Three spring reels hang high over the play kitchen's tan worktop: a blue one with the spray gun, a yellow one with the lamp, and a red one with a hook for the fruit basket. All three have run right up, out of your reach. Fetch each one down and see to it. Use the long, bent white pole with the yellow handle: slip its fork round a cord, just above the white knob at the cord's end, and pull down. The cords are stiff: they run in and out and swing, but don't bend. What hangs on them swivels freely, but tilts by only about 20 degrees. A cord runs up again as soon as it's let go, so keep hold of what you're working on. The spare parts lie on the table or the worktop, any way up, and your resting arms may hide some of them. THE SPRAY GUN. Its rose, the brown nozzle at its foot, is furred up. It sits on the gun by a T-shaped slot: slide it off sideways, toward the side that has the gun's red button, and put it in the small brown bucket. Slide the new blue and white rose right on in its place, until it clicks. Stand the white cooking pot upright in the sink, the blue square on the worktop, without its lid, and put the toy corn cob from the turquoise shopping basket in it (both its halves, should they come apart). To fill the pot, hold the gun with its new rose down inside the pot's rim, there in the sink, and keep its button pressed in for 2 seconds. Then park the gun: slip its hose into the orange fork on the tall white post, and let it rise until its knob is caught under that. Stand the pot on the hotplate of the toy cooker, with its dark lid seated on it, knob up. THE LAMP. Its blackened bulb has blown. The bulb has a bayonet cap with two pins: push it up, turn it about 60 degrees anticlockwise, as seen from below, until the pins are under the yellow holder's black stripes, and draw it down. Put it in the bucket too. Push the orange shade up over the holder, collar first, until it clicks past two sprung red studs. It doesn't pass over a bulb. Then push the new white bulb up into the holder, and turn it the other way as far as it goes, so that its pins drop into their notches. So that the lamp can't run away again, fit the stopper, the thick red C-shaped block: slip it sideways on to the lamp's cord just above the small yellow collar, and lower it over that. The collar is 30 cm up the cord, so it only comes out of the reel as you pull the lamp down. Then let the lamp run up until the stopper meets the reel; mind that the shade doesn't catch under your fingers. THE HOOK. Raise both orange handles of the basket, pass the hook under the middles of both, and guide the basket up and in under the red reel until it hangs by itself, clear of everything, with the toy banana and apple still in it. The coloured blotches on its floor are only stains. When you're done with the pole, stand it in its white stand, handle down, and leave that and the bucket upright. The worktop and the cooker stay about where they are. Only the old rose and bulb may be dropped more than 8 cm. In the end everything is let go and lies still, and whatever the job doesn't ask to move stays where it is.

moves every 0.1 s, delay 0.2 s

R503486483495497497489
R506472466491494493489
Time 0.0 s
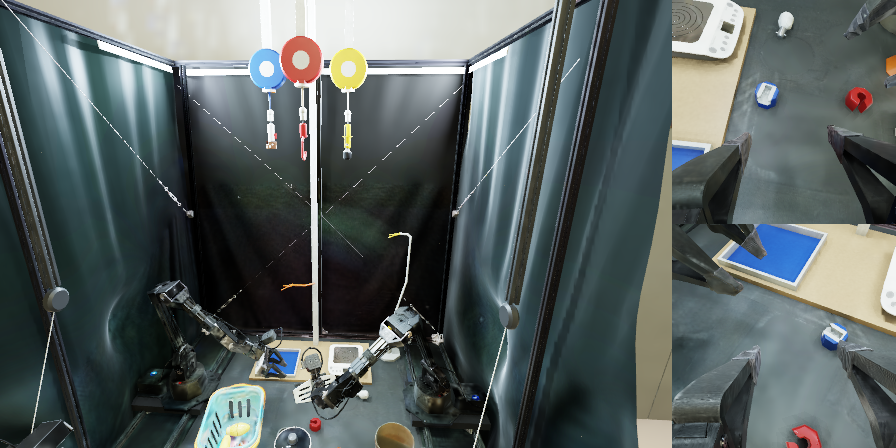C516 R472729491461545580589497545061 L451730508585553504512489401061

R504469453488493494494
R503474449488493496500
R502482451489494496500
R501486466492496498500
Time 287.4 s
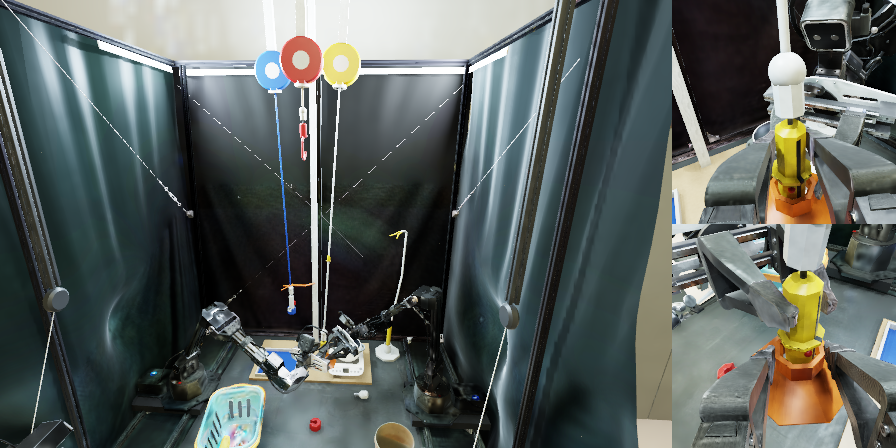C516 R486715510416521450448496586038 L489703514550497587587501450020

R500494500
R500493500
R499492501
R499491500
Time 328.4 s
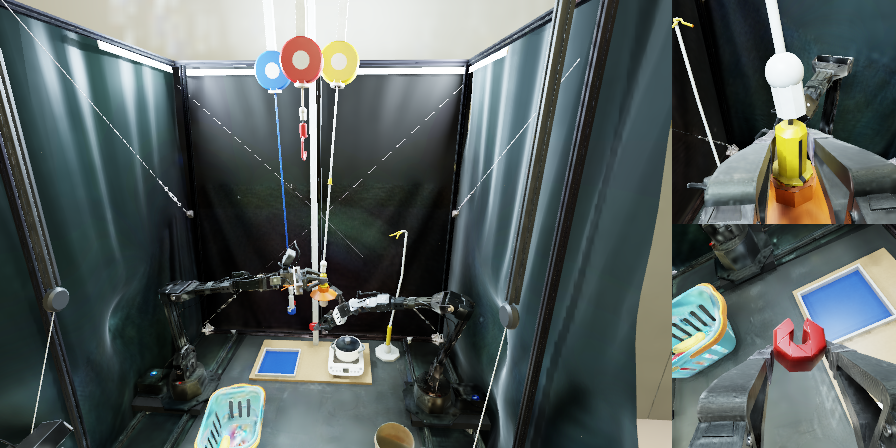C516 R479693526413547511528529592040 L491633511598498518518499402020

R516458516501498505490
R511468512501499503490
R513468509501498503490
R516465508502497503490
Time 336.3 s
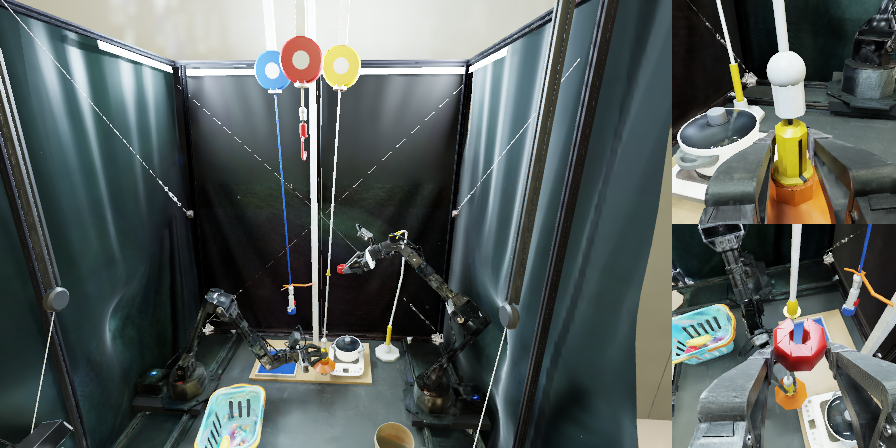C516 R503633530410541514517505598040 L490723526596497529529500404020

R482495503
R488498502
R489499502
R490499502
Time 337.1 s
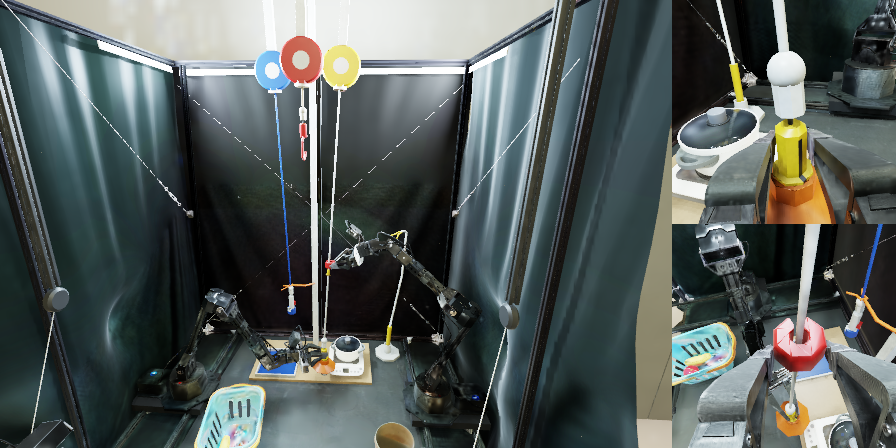C516 R493630532409538515518505598040 L490723527596497529529500404020

R491498501
R492498501
R494499501
R495499498 L501501497
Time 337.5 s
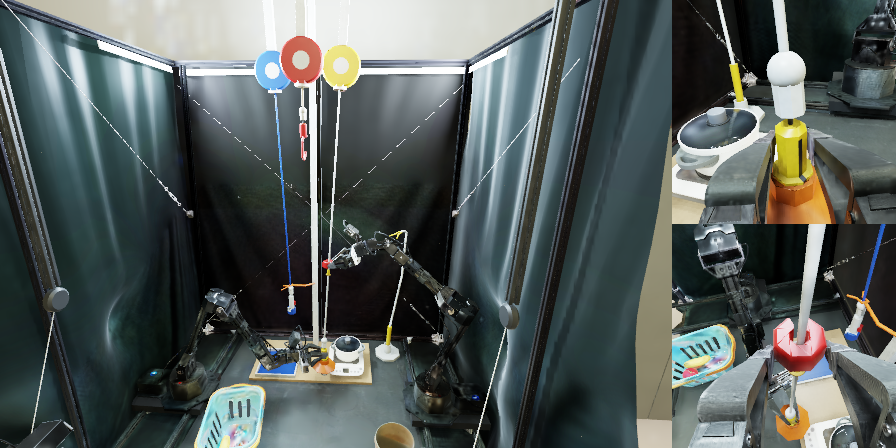C516 R491630533409538515518505598040 L490722527596497529529500404020

R496499497 L501501495
R496499496 L501500495
R497499496 L501501495
R497499496 L501500495
R497499496 L501501496
R496499496 L501500496
R497499497 L501500496
R497499497 L501501496
R497499496 L501500496
R497499497 L501501496
R497499497 L501501495
R497499497 L501500496
R500501496 L501500496
R503505495 L501501496
R503509495 L501500496
R503513495 L501499496
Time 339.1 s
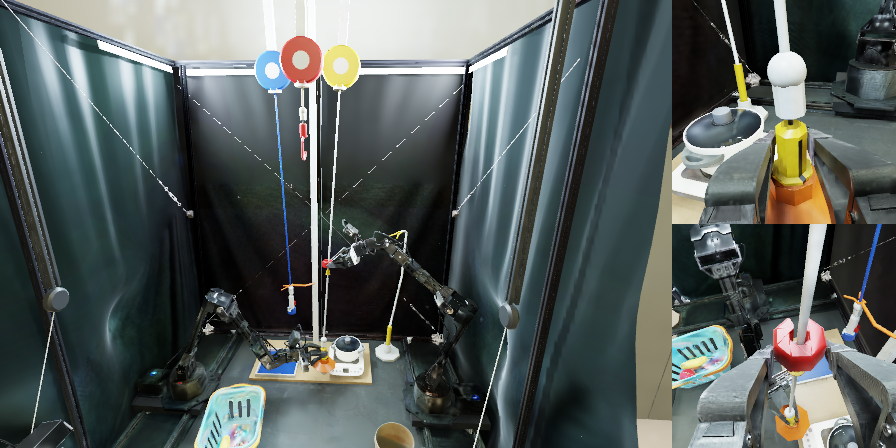C516 R490630533409538516519505598040 L490723528595497530530500405020

R502514497 L501500497
R502513498
R502512499
R502512498
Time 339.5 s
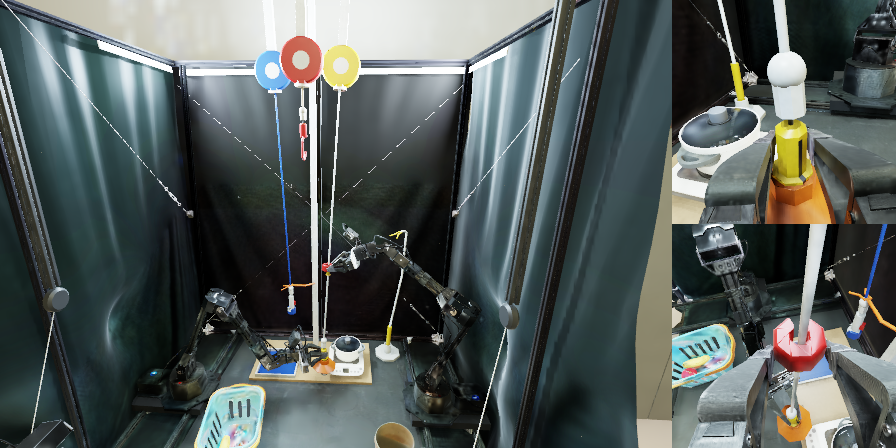C516 R490634532409538515518505598040 L490723527596497529529500404020

R501513498
R500514497
R500511498
R500508498
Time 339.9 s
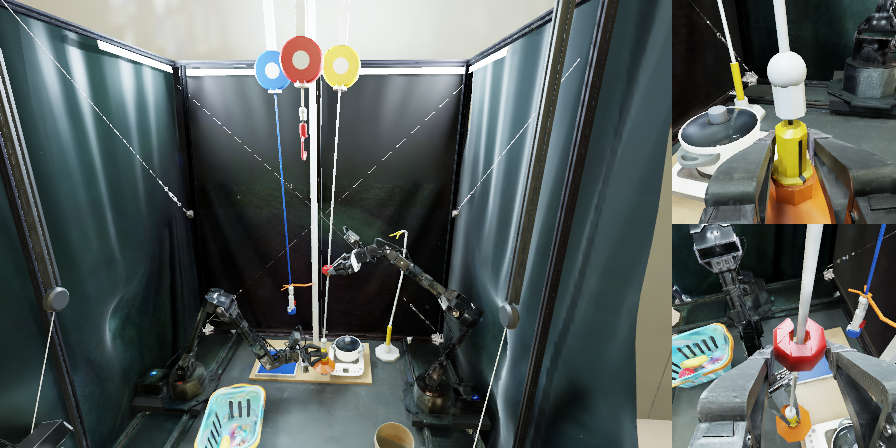C516 R491636532408537515519505598040 L490723527596498529529500404020

R500506498
R500505498
R500505498
R500505498
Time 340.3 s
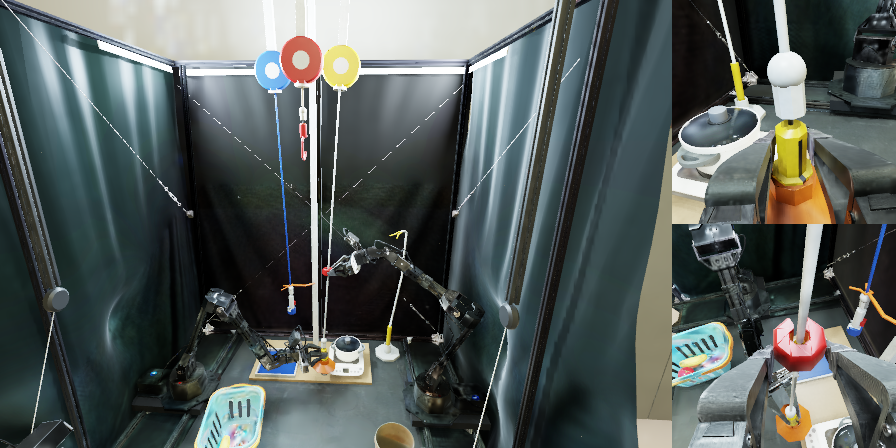C516 R491638532408537515519505598040 L490723527596497529529500404020

R500504498
R501503499
R500503499
R500503500 L499499502
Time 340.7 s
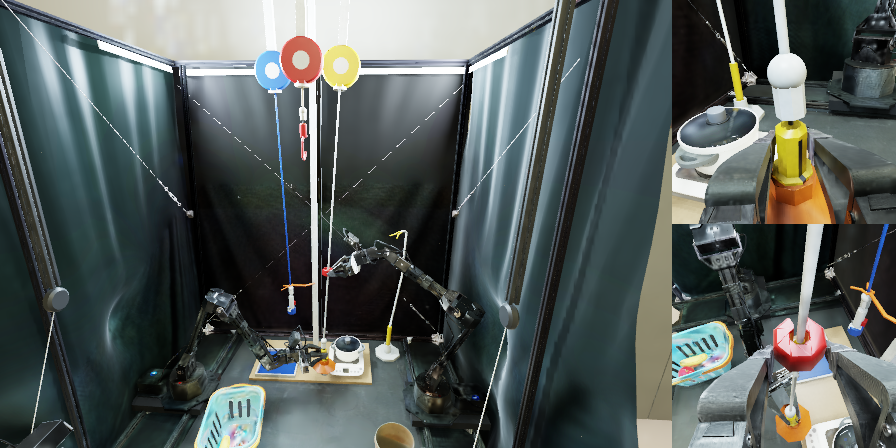C516 R491638532408537515518505598040 L490723526596497529529500404020

R500503500 L499499502
R500502500 L500499502
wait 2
R501501501500500500520
R500500500500500500520
R500501500500500500518
R500497501
R500497503
R501496502
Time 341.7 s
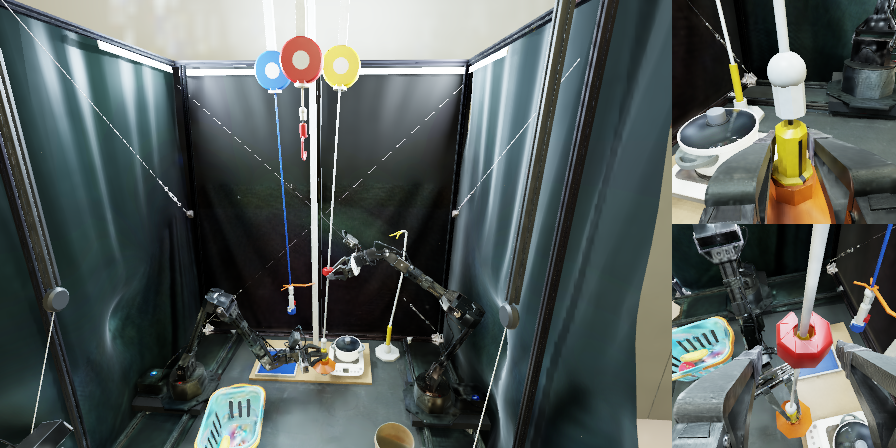C516 R491640531409539514517505598058 L490723526596497528529500404020

R501496501
R501497501
R501498501
R501498501
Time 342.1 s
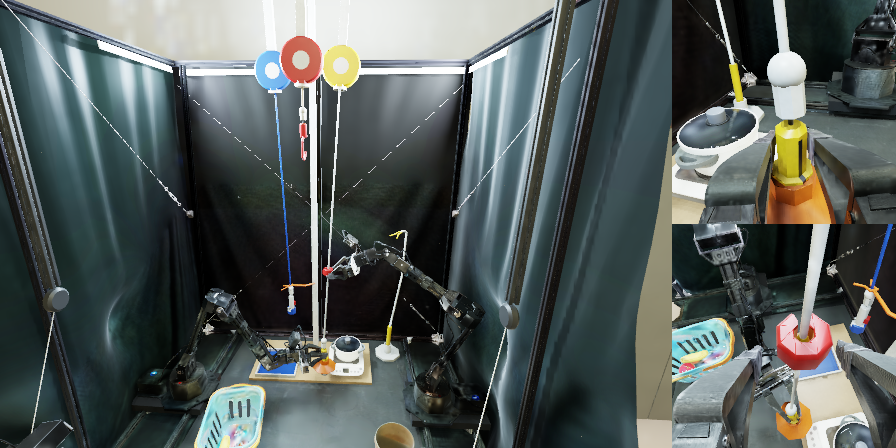C516 R491639531409538514517505598059 L490723526596497528528500404020

R501498501
R501498501
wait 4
R514494499
R528489498
R537485497
R539485495
R525492497
R520490499499497503491 L500485503500498500490
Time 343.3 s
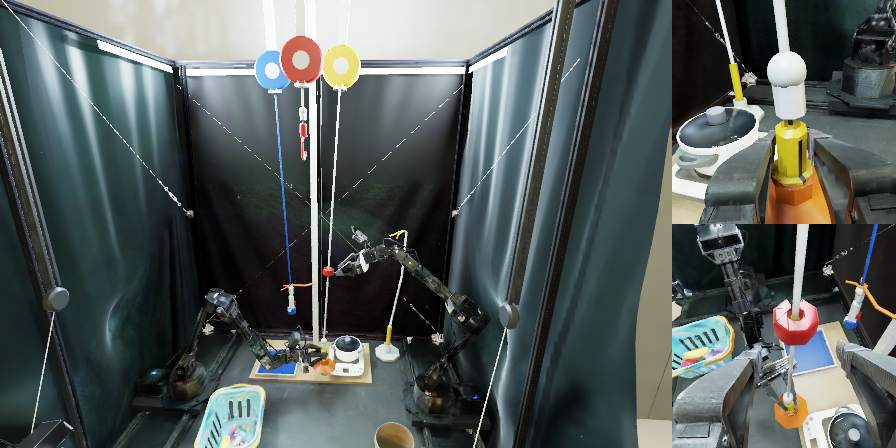C516 R500635530408537515518505598059 L490723526596497528528500404020

R518487501498494506491 L499471506500497500490
R523484504498493509494 L500457507501496499490
R515490502498495506500 L500467505
R511503507497494506500 L500467505500497499490
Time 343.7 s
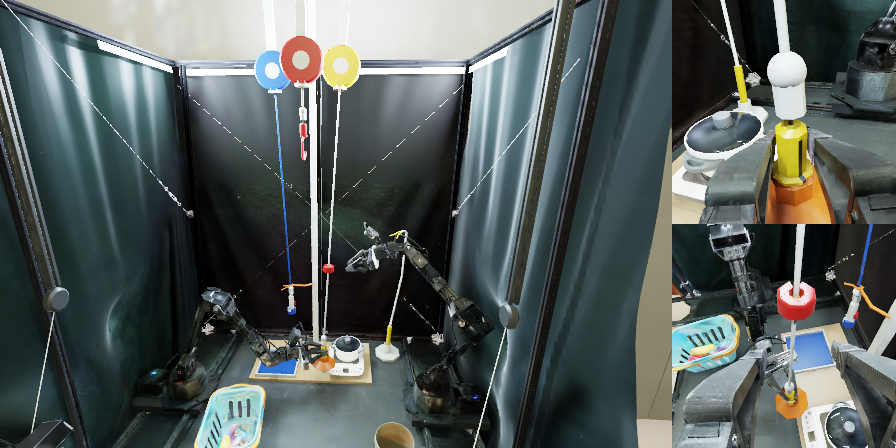C516 R509630530406533512514504599051 L490718528595498531531501405020

R510514512496491507500 L501463506500497499490
R514518522496491509500 L501455507500497499490
R509515517495494506500 L500467505
R503520515495493507500 L500466506500497499490
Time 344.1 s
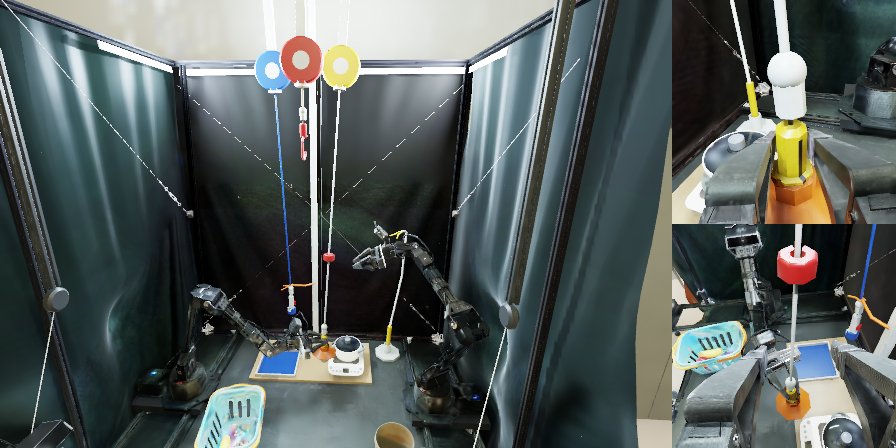C516 R514629532403524504505504600050 L490707530594498535535501406020

R500527515495491509500 L500462506500497499490
R501533521495490510500 L500455508500496499490
R500524516495494507500 L500467506500497498490
R498524514495493507500 L500467506500497498490
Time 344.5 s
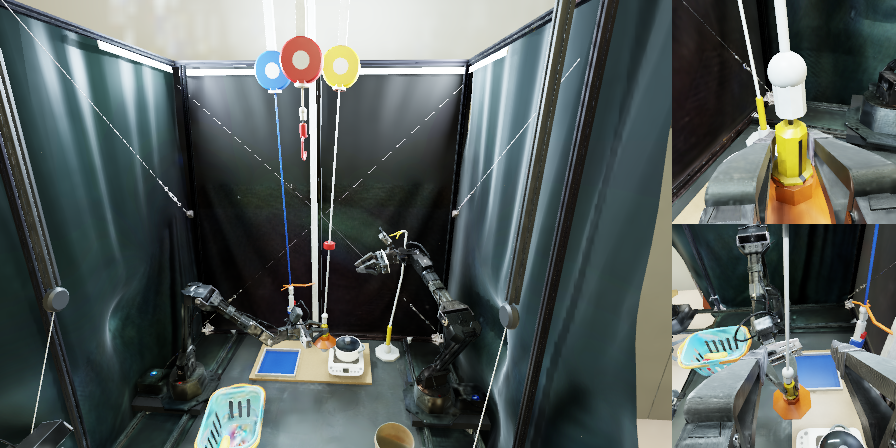C516 R517636538401515495496504600050 L491696532593499538538501407020

R495529514496491509500 L500463506500497499490
R495535516496490510500 L500455507500497499490
R497524511496493507500 L500466505
R495525509495493507500 L500465506500497498490
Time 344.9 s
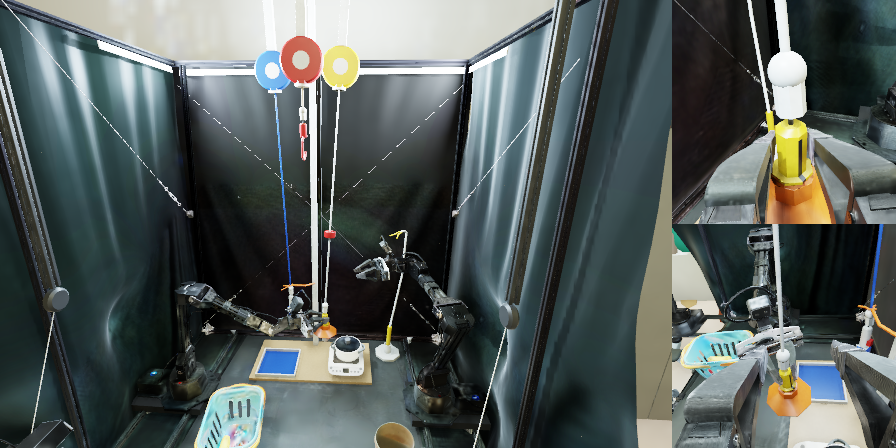C516 R516645543401505487487504599050 L491685534591499542542502409020

R493529509496492509500 L500462507500497498490
R491535509496490511500 L500454508500496498490
R493524504496492507500 L499466506499497498490
R490524500496491507500 L499465505499497498490
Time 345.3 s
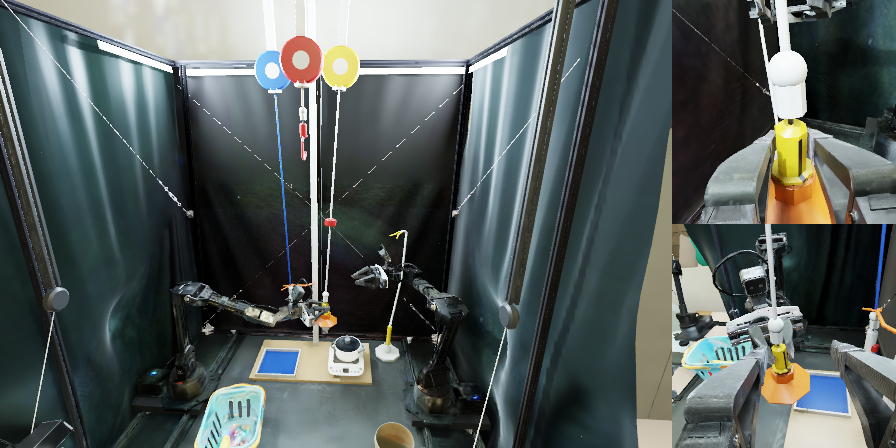C516 R515654547402495479479503598050 L491675537589498545545502411020

R487528500496490509500 L500461506499497499490
R486533499496489510500 L500457506500497498490
R489524497496491507500 L499465505499498497490
R490519495497493506500 L499470505499498498490
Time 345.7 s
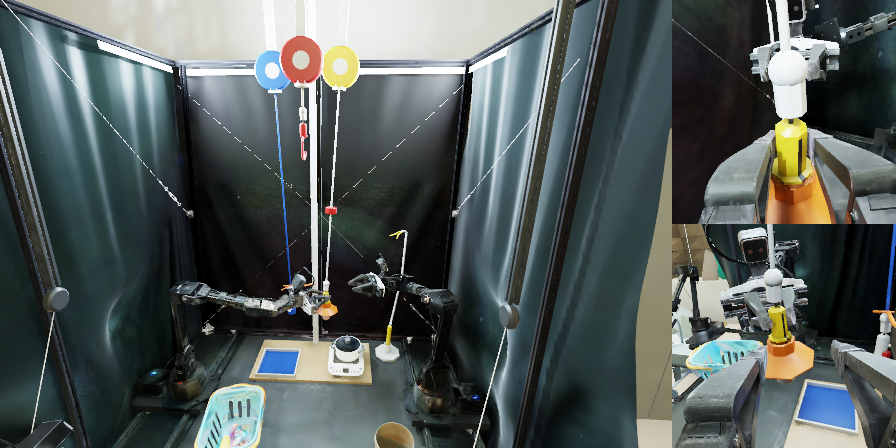C516 R511662549405486471470501595050 L492664539587499549549502413020

R490517494497493506500 L499473504
R490517493497493506500 L499474504500499499490
R492514492497494505500 L499477503500499498490
R493511493497495504500 L498480503
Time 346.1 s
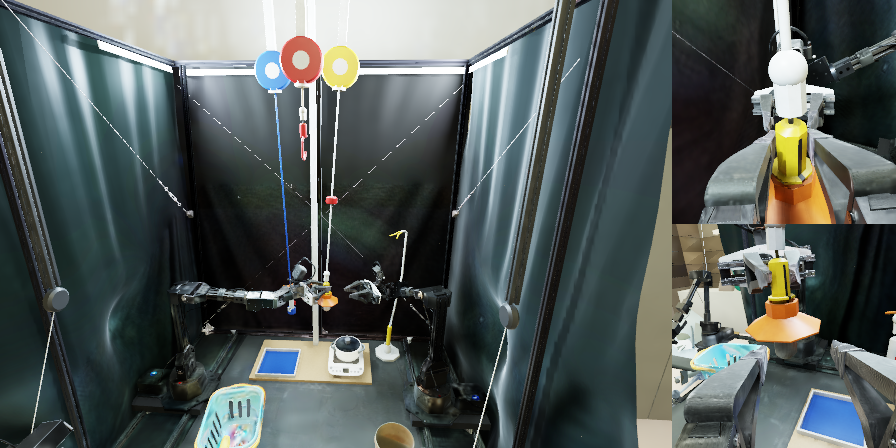C516 R508669550409478464464499593050 L492655541586499551551502414020

R494510493497495503500 L499483502500499498490
R495509493498495503500 L499484502
R495508493498495502500 L499485502
R495507494498496502500 L499486502500499499490
